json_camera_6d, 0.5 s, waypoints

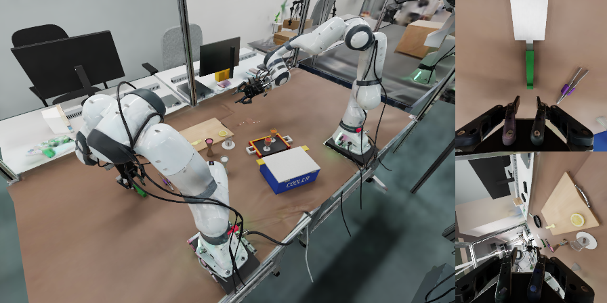R 45 -321 1325, -91 40 -5, 34 82 46, 45. L -431 175 1085, 34 83 44, 59 -55 59, 40. Camera 964, 0 -72 -70
{"right": {"position": [0.045, -0.321, 1.325], "rotation": [-0.222, -0.403, 0.888, 0.339, 0.822, 0.458], "gripper": 0.045}, "left": {"position": [-0.431, 0.175, 1.085], "rotation": [-0.734, -0.058, 0.677, 0.588, -0.554, 0.590], "gripper": 0.040}}

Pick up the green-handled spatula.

{"right": {"position": [0.045, -0.321, 1.325], "rotation": [-0.223, -0.403, 0.888, 0.339, 0.822, 0.458], "gripper": 0.045}, "left": {"position": [-0.427, 0.215, 1.127], "rotation": [-0.730, -0.091, 0.677, 0.600, -0.559, 0.573], "gripper": 0.040}}
